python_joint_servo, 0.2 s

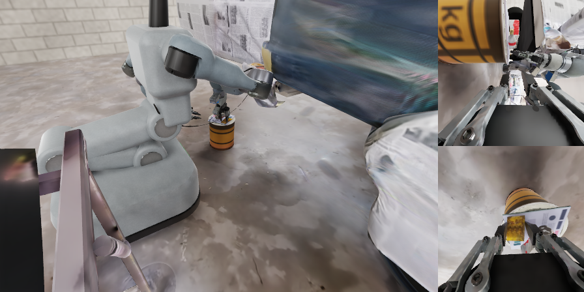R joints 4 86 -71 89 -48 26 -69, 382 153 226, 23 13 -97, -51 86 0, 40. L joints 80 -34 6 -62 -98 25 79, 269 285 229, 54 -84 1, 0 1 100, 23. Camera -263 -903 893, 41 71 -57, 87 -50 0
right.servo_j([0.067, 1.504, -1.243, 1.548, -0.836, 0.445, -1.205])
right.gripper.move(0.040)
left.servo_j([1.404, -0.585, 0.109, -1.086, -1.716, 0.438, 1.386])
left.gripper.move(0.023)

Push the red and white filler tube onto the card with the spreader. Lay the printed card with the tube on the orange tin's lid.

right.servo_j([0.066, 1.501, -1.243, 1.552, -0.837, 0.443, -1.205])
right.gripper.move(0.054)
left.gripper.move(0.024)
